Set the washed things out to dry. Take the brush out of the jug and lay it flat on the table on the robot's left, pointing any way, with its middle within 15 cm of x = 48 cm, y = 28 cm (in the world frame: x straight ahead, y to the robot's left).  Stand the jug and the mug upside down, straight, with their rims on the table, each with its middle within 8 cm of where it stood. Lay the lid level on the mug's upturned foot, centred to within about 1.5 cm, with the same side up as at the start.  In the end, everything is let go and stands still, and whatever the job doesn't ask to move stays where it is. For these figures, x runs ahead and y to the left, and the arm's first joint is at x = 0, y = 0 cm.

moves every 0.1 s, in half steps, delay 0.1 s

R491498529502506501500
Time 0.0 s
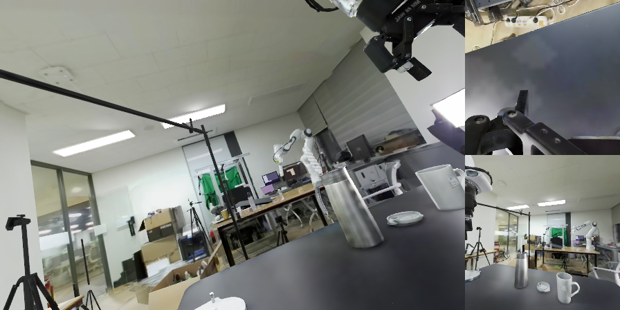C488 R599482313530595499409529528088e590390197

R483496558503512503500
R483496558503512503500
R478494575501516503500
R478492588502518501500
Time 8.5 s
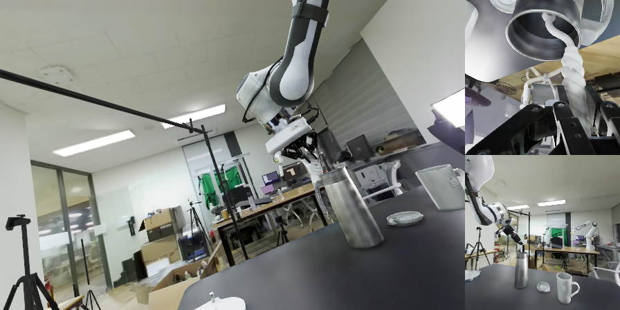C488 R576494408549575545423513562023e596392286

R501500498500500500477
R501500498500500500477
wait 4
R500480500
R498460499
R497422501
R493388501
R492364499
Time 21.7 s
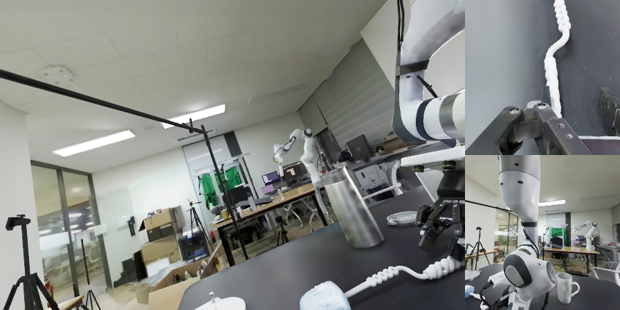C488 R583560349419558504505500600050e635414298

R499504502
R499502504
hold
hold
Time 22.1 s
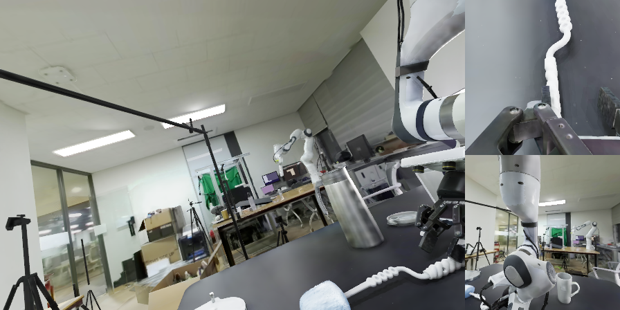C488 R583561349419558504505500600050e635414299

hold
hold
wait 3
R512480498500500500538
R520458497500500500538
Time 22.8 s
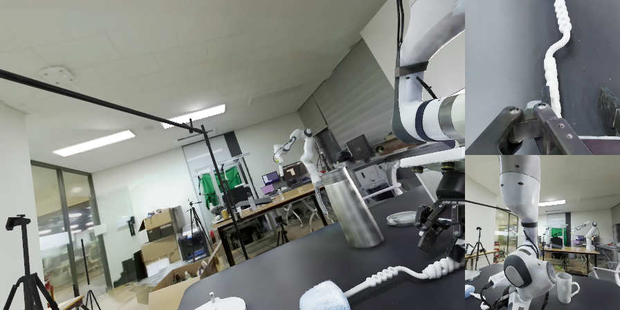C488 R583561350419558504505500600053e635413298

R536426497500498500536
R545394495500498500526
R544386492512494496517
R540390486526490493507
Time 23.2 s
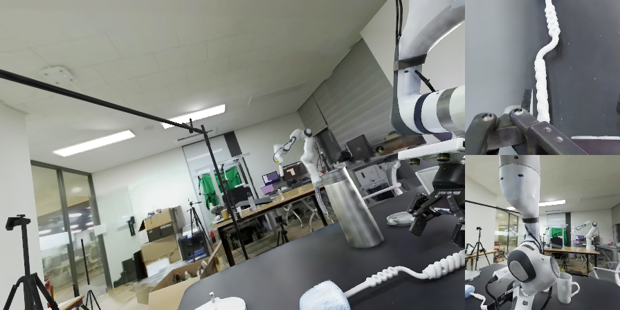C488 R587553354419559507507497600089e633409295

R529406481537486489500
R520420482546484488500
R513432488551484490500
R511442494555486487500
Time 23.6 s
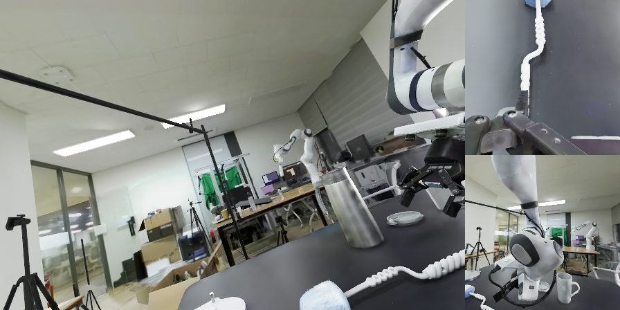C488 R591543356421561513501481598088e630401288

R512450498555486487500
R513456501555488486500
R514458503555488486500
R513460505558488485500
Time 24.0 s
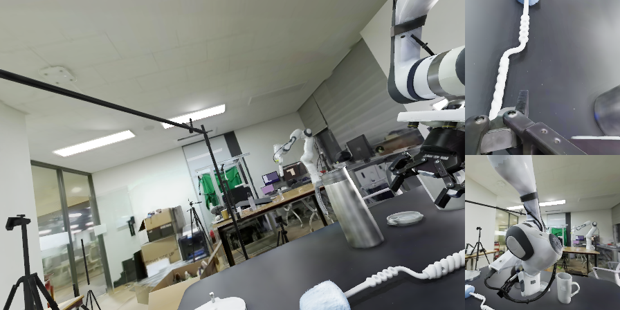C488 R592537359423559525495456590088e629397284

R512462507558488485500
R514464508556488484500
R514466508556488484500
R513466510556488484500
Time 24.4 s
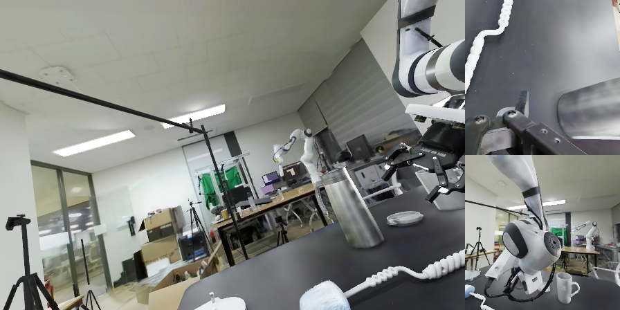C488 R593533364425555537489434574088e629395281

R511466511557488486500
R511466511557488486500
R508466512558490489500
R508468512558490489500
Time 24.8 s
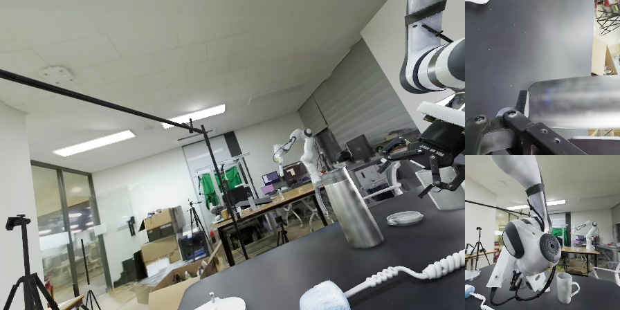C488 R595529369427548549479416551088e631395280

R507470514558490489500
R507474516558490489500
R508476518560490490500
R508478523560490490500
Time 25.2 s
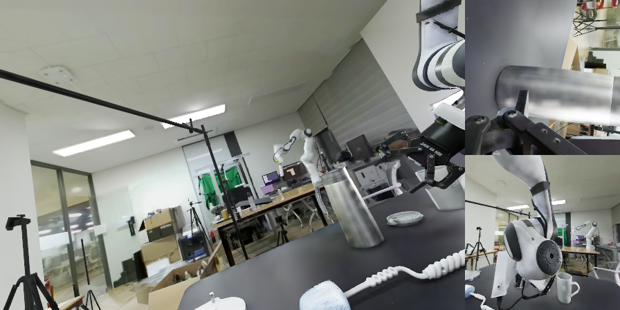C488 R596525372427538557473407526088e633396280

R510480528560492490500
R511480530560492490500
R513482531560492490500
R513482531562494490500
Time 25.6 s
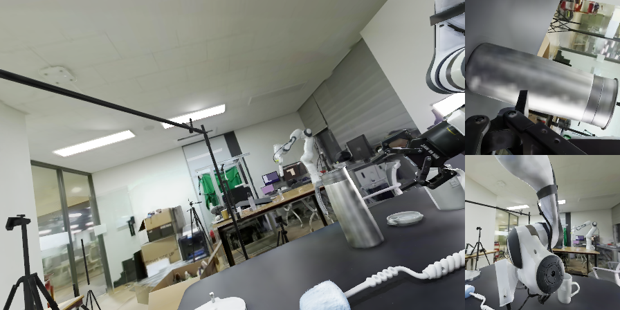C488 R596522376426525562467406499088e638400281

R516482530562494490500
R516484530562494490500
R516484530562494490500
R515484528562494490500
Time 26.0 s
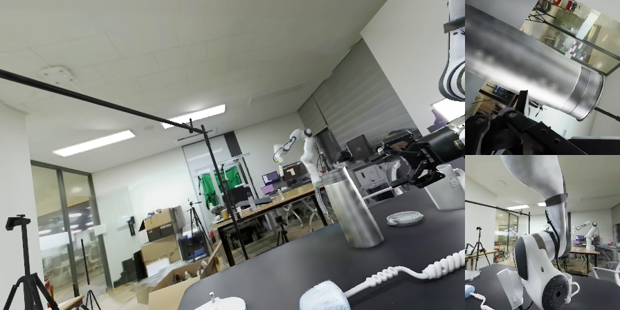C488 R598520380425513565464410476088e643405283

R514486525560492490500
R511486520561492488500
R511486520561490488500
R512486518563490489500
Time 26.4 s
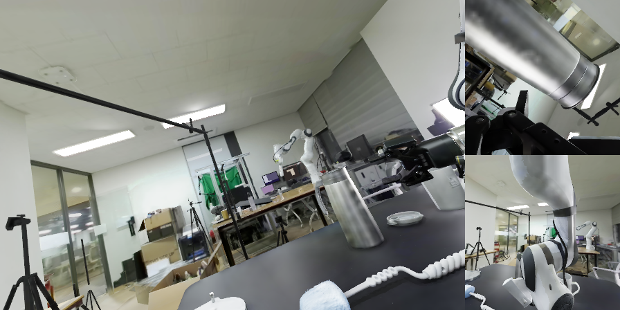C488 R599518386424498565459424450088e649414287

R511488515563490489500
R511488515564492487500
R512490513564492487500
R510488513564492487500
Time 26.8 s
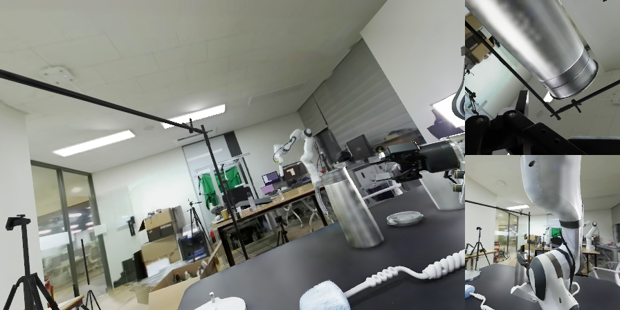C488 R600517389421486560457443430088e653422289

R511490511564490487500
R509490510564490487500
R505492509564490487500
R503492508564492487500
